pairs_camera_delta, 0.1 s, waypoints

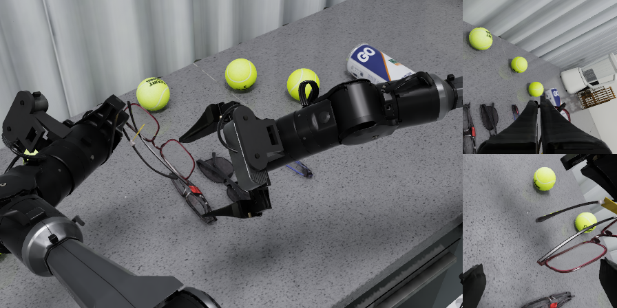R -39 27 764, -81 34 48, -27 -94 21, 100. L -155 -48 776, 29 -46 84, 54 -64 -54, 2. Camera 724, 0 -74 -67

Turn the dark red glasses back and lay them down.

R: position x=-8 y=+26 z=-5 rotation rx=+1.1 ry=+3.0 rz=-2.5 | L: position x=-1 y=+0 z=+0 rotation rx=+0.1 ry=+0.2 rz=+0.4 grip=-2
